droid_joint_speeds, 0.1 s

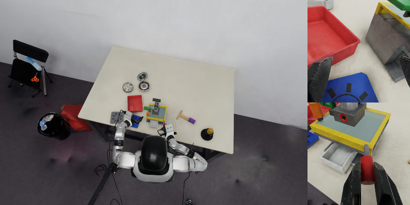R joints -9 -49 42 -46 54 26 -48, 272 -65 97, 89 31 -34, 34 -94 2, 17. L joints -14 25 5 1 -23 33 -34, 361 137 59, 77 -56 -30, -52 -83 22, 82. Camera -149 8 1193, 48 1 -88, 6 -100 2

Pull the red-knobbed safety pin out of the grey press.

[-0.09, -0.18, -0.29, 0.32, 0.30, -0.15, 0.42, 1.00, 0.00, 0.00, 0.00, 0.00, 0.00, 0.00, 0.00, 0.00]
